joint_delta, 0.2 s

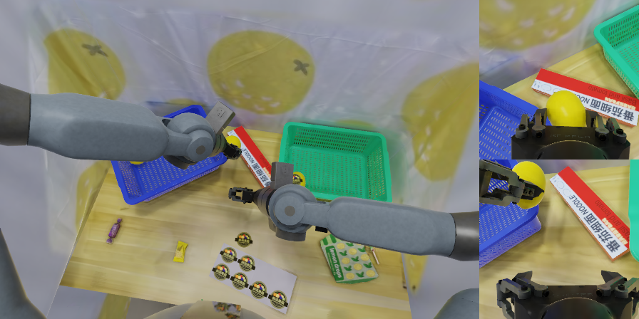R joints 26 43 -77 125 138 -1 54, 411 -25 113, 39 33 -86, 12 -94 -31, 102. L joints -64 -67 108 -108 -139 18 -30, 535 35 173, 47 -19 -86, -54 -83 -11, 56. Camera 131 -36 863, 46 5 -88, 11 -99 0

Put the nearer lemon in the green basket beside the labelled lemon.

R495480495530507525522501 L526480477526498490522459
